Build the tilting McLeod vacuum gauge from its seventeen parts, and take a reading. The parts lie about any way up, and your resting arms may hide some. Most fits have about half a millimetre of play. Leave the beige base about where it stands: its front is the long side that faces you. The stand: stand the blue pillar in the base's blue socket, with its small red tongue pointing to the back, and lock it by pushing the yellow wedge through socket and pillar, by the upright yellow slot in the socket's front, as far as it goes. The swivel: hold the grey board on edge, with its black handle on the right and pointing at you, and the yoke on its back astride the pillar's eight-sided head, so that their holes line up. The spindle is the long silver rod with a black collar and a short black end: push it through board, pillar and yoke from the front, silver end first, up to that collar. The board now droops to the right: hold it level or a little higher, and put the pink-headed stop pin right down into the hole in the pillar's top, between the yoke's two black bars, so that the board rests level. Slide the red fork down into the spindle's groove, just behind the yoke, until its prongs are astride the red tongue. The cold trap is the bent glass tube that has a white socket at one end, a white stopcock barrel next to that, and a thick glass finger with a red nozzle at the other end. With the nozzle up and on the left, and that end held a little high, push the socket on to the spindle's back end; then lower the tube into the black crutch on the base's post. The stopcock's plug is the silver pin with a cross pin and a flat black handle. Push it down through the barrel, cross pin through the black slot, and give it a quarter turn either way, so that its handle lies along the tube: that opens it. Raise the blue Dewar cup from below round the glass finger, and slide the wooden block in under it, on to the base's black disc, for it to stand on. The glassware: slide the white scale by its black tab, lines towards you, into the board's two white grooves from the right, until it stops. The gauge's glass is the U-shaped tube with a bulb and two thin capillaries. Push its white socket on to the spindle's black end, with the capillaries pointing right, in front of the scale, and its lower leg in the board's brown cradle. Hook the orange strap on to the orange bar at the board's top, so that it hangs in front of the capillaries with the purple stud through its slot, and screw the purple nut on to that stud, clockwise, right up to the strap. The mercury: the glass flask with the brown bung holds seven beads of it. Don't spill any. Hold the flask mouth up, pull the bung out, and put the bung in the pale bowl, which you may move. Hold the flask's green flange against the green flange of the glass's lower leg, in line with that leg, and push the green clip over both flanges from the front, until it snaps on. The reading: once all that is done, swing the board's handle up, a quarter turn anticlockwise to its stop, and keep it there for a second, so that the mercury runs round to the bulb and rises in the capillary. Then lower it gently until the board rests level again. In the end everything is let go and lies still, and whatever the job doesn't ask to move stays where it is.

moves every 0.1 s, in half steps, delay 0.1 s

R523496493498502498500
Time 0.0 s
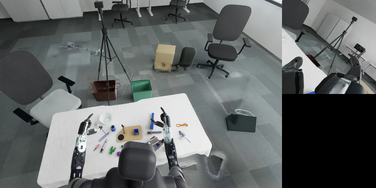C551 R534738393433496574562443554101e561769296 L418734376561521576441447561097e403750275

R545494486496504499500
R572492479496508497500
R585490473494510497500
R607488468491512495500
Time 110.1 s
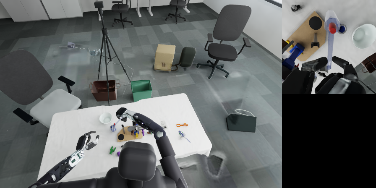C551 R463748386489598513418483554010e533707334 L423737350554539574443452567022e377702260

R535528522508504497495 Le502522488
R531520518506504497495
R516508512
R507500507
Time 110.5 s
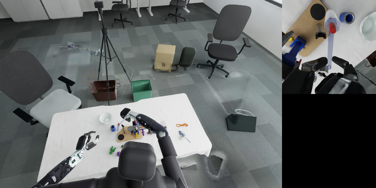C551 R469754389492598518419484556010e536709335 L423737350554538575442452567022e378705259

R503496506
R500496504
R500494504
R500494504
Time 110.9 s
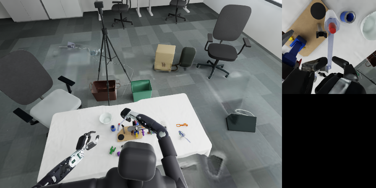C551 R470754389493598518419483556010e537709335 L423737350554539574443452567022e378705259

R500494504
hold
hold
hold
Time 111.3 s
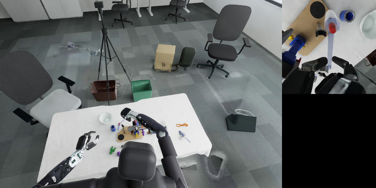C551 R470754390492598519419483556010e536708335 L423737350554539574443452567022e378705259

hold
R500500496
R499498492
R499498488
R500500488
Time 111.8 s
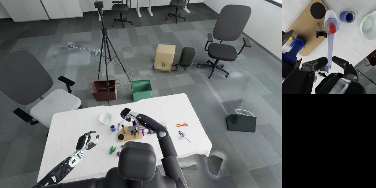C551 R470753389492598519419483556010e537708335 L423737350554539574443452567022e378705259

R501500492
R501500494
R501500492
R501500494
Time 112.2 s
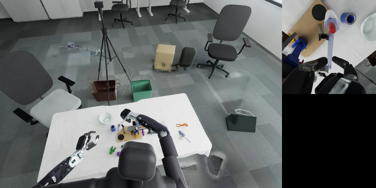C551 R470754387492598519419483556010e539708335 L423737350554539574443452567022e378705259

R501498492
R503498490
R501498492
R501500494
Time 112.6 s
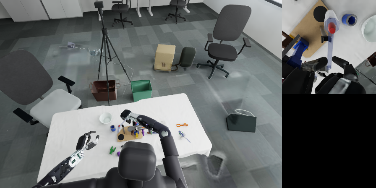C551 R470754385492598519419483556010e540707335 L423737350554539574443452567022e378705259

R501500490
R501500492
R501498494
R501498492
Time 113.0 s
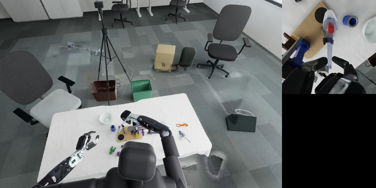C551 R470754384492598519419483556010e542707335 L423737350554539574443452567022e378705259

R501498490
R501498492
R501498492
R501498492
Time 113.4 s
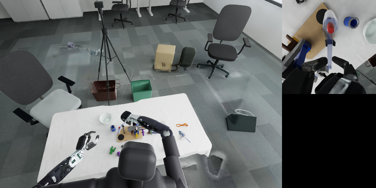C551 R471754382493598519419483556010e543706335 L423737350554539574443452567022e378705259

R501498496
hold
hold
hold
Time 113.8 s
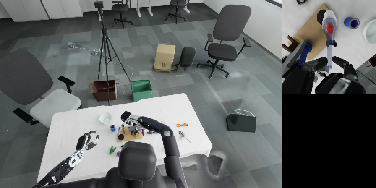C551 R471754382492598519419483556010e543706335 L423737350554539574443452567022e378705259

R498502502501502496495
R496506502503504492495
R497508504503504490495
R499508504501504490495
R497510504502506488495
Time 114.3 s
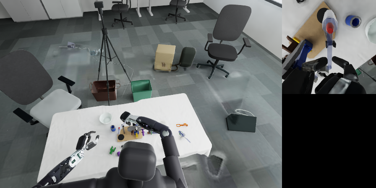C551 R470755382498598520419486558010e541706335 L423737350554539574443452567022e378705259

R497508504502506488495
R498508502502504488495
R500510502502502486495
R500508500502500488495
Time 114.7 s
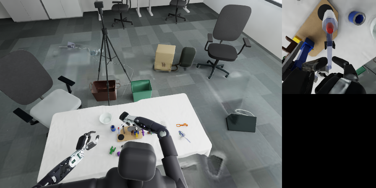C551 R470756383507598521421493560010e537706335 L423737350554539574443452567022e378705259

R498506500501500492495
R500504500501500492495
R500504500501500494495
R500504500501500496495
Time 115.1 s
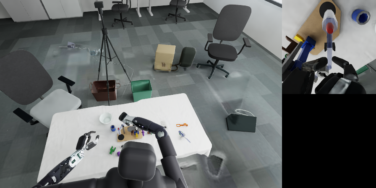C551 R470757383512597522420497560010e535706334 L423737350554539574443452567022e378705259

R500504500501500496495
R500504500501500494495e485488496
Re488488498
hold
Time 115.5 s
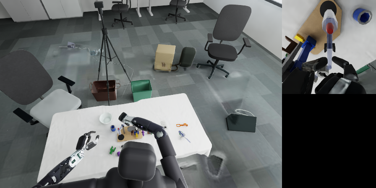C551 R470758383515596522421498561010e533705334 L423737350554539574443452567022e378705259

hold
hold
hold
R500502500500500500523
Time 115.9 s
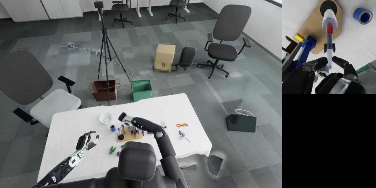C551 R470758383516596522420499560010e533704334 L423737350554539574443452567022e378705259

R500502500500500500523
R500500500500500500514
R500500500500500500506
hold
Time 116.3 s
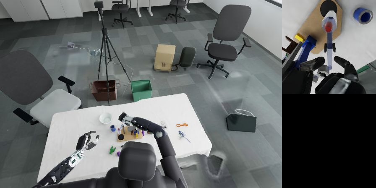C551 R470758383516596522420499561020e533704334 L423737350554539574443452567022e378705259

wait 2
R498484498
R495466495
R495448489500496500500
R494440487502494500500
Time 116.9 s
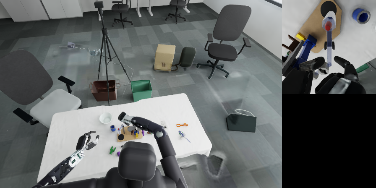C551 R469754382516596522420499560021e533702334 L423737350554539574443452567022e378705259

R493450477504480500500
R492462469506466501500
R493472459510452501510
R492474453510446501510e525462493
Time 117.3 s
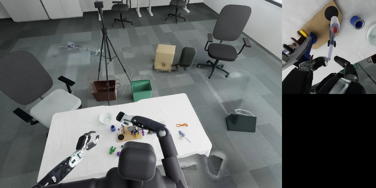C551 R468745376511595528410497544022e536695333 L423737350554539574443452567022e378705259

R491486445512438500507e525468493
R491496443514432500500
R490520439512430499500
R490536439512432499500
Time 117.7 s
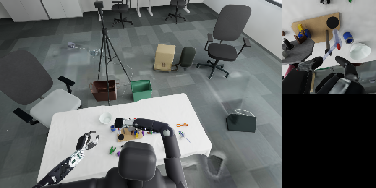C551 R465743365494592538400495497027e541690332 L423737350554539574443452567022e378705259

R492560438512432500500
R492576438512432500500
R493586444510438499500
R492584449508444499500e485546510
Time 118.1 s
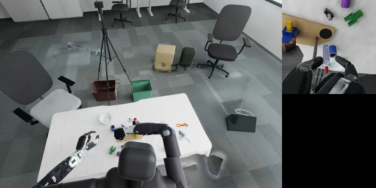C551 R463756353474588539414497449027e541693333 L423737350554539574443452567022e378705259

R495574456506456497500e487544510
R495564462504466500500
R498534480504482500500
R499512494
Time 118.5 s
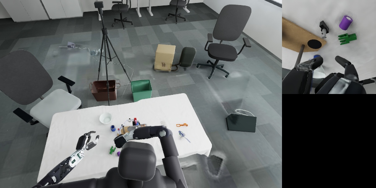C551 R461769345463587534433500426027e538700334 L423737350554539574443452567023e378705259

hold
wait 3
R512518500
R524538499
R532554498
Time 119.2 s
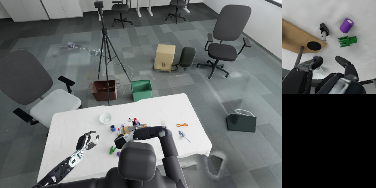C551 R462772345463586535433501426027e538702334 L423737350554539574443452567023e378705259

R534560498
R520556501
R504548503
R493536505
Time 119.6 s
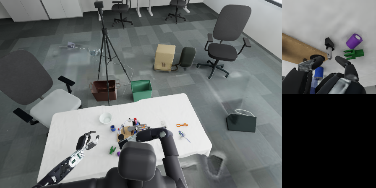C551 R467783345463586535433501426027e540707335 L423737350554539574443452567023e378705259

R493530505
R495522505
R496518502
R498510500500500498469
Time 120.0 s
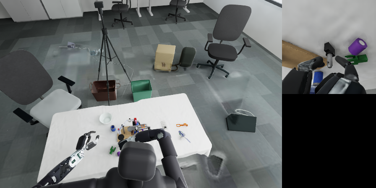C551 R466788346463586534433501426027e537712335 L423737350554539574443452567023e378705259

R498504500500500498469
R500500500500500500491
R500500500498500500494
R500500500498500500494
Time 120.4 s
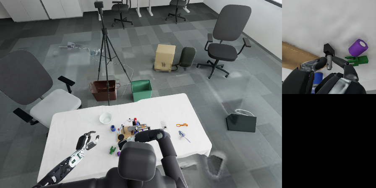C551 R466789346464587534433502425011e537712335 L423737350554539574443452567023e378705259

R500500500500500500494
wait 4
R500484500 L516502500500512504509
R500466500 L532502500499522510509
R503460496493504507494 L546500500502530514506
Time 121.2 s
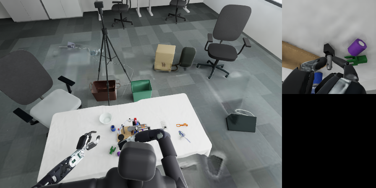C551 R466788346464587534433501425011e538711335 L425737349558540571448451570026e378705260

R507466489487508512494 L555498501502538518500
R511476478478514519494 L569498501503546522500
R514478470471518524494 L579496502505552524500
R521480461462522531494 L587496503505558526500
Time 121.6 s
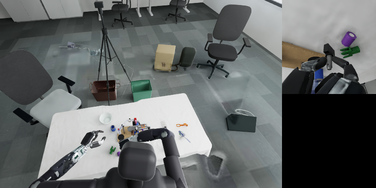C551 R467781343457586527429486431011e545710335 L437738349570549552478445581027e378707267

R523476457456524538494 L591496505505560528500
R526476467454526538494 L593494504505562526500
R525476475452526538494 L595492504505562526500
R525476491451528540494 L593492504505560526500
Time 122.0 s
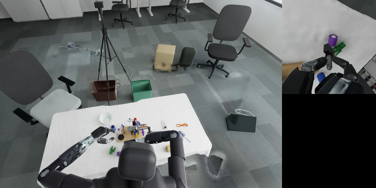C551 R472776335438578509428448454011e559716333 L456738349575563520525445579027e381712282

R525474503449530543494 L593492504505560526500
R526474511449532543494e558558467 L583494504505554524500
R524476511449530543494e552560463 L575494503504546520500
R523476509447530543494 L561496502504538516500e552510564
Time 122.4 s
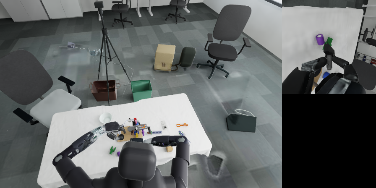C551 R476770335418557499444418494011e571725328 L472738349564576493564452560027e391715301

R524476511447530543494 L553496501503532512500e551508554
R526476511449530543494 L530496500503518506500
R523476509449528543494e533568443 L512498500
R523474509449528543494e528574436
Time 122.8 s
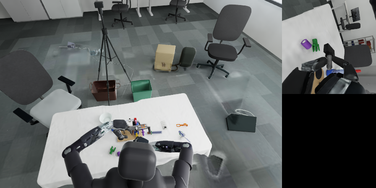C551 R481764338404528502475410536011e578736320 L481738349557581484577455546027e399716310

R525478509445530543494
R523476509447530543494
R521474507449530543494e508560436
R521474507449528543494e501568427
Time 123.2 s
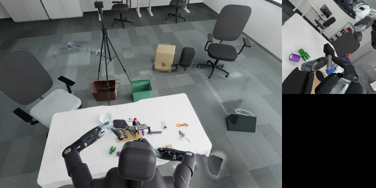C551 R486759340402501518512428569011e582748309 L481738349557581484577456546027e399716310

R523476507447528543494
R519478508454526538494
R517478506460524535494e480552436
R513482506466520531494e475552433
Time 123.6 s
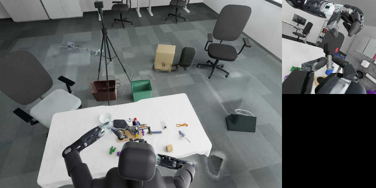C551 R490753342410483539543463582011e581758297 L481738349556581484577456546027e399716310

R513488504469518526494
R510488503478512519494
R508490503484510514494e476530453
R504494501491506507494e479524462
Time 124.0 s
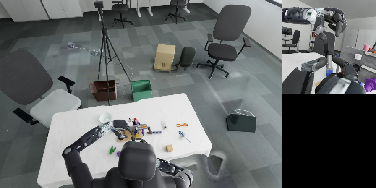C551 R492751343418478553556487582011e577765288 L481738349556581484577456546027e399716310

R502500500495502505494
hold
hold
L510516497
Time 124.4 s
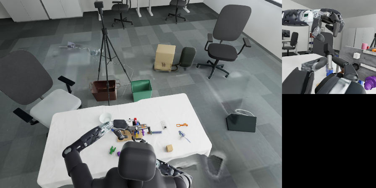C551 R492750343419478555557491581011e575768284 L481738349556581484577456546027e399716310

L521530493500498500500
L525536491
L523534491
L519528494
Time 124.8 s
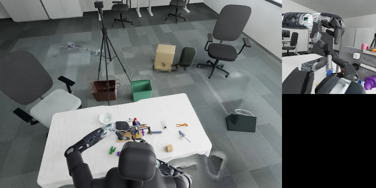C551 R492750343419478555557491581011e575768284 L485743348556581484577456546027e401719311

L516522496
L512516497
L508514497
L504508500500498500469
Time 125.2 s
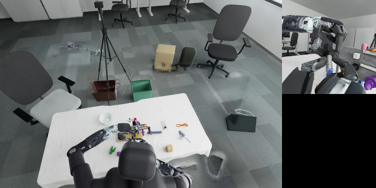C551 R492750343419478555557491581011e575768284 L488747347556581484577456546027e403722311

L500502500500498500469
L500500500500500500491
L500500500500500500493
L500500500500500500493
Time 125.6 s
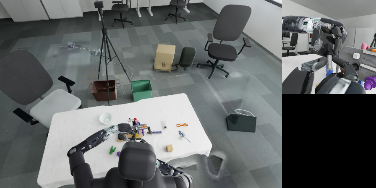C551 R492750343419478555558491581011e575768284 L488748347556581484577456547011e403722311

L500500500500500500493
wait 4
R500500500500500500524
R500500500500500500524
R500500500500500500514
R500500500500500500505
hold
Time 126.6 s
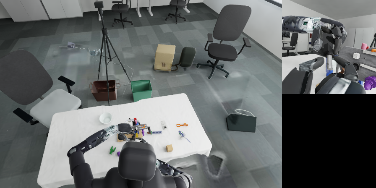C551 R492750343419478555558491581022e576768283 L488748347556581484577456547011e403722311

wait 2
R513494488
R528488478
R543486474501502496500e528494446
R549486476503502494500e528494434
R562490494504506483500
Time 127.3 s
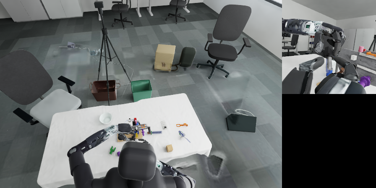C551 R498747339419478554557489581022e580766278 L488748347556581484577456547011e403722311

R568488514508508471500
R585484532515508458500e560450480 L500502502503506510493
R596484540518510451500e562440478 L499504504508514519493
R613484548521514443500 L492502513518520528493
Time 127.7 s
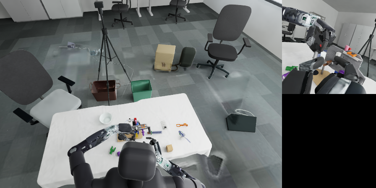C551 R513745343418493557556470577022e591757272 L488748347552584484580459544011e404721312

R622480553524512435500 L483502522523522535493
R622478555524512433500 L468494536530524543493
R620482556522514435500 L456486548534524546493
R605484547519512443500e532414496 L446476555534520544493
